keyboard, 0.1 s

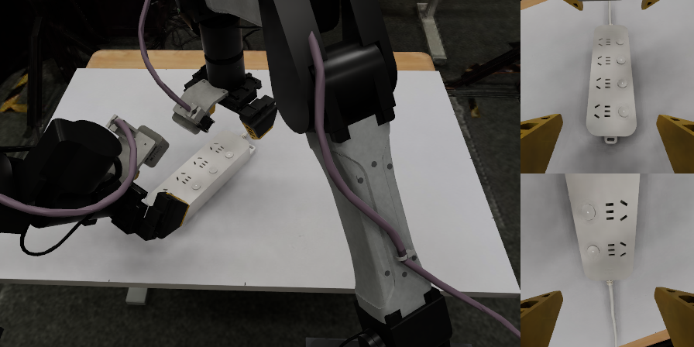R -60 490 513, 1 100 -1, -79 1 62, 94. L -172 496 374, 43 68 60, 80 2 -60, 94. Camera 588, -2 78 63, 100 3 0

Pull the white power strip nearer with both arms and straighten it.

R> f1 s1
